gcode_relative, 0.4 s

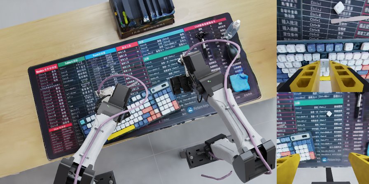R 271 -219 141, 31 0 -95, 0 -100 0, 94. L 243 74 56, 16 -1 -99, 15 -99 4, 16. Camera 53 43 1223, 21 -7 -98, -28 -96 0

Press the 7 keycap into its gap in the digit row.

T2 G91 G1 X1.8 Y-0.2 Z-9.2 A1.1 B1.4 C0.4 S12.4
